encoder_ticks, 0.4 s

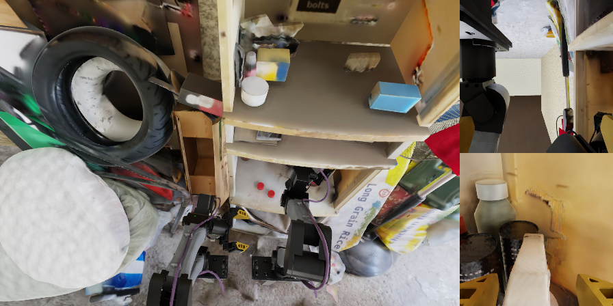R joints -8 77 29 44 39 2, 350 -310 715, 66 -75 -6, -75 -67 2, 53. L joints -7 52 18 -43 66 -105, 106 -17 606, -2 -92 -39, 100 -3 0, 92. Camera -120 21 1482, 54 3 -84, 3 -100 -1
1952,2929,2373,2551,2497,2071,53,1966,2636,2254,1564,2800,853,92

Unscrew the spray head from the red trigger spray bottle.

1943,2952,2396,2559,2492,2070,55,1966,2636,2254,1564,2800,853,93
